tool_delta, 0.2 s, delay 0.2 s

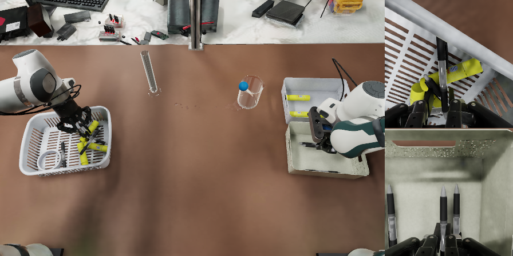R 469 896 408, 0 100 0, 9 0 100, 9. L -438 887 471, 22 94 -26, 76 1 65, 26. Camera 937, -2 88 48, 100 2 0

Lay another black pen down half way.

R500502515500499500491 L500500504500500500501
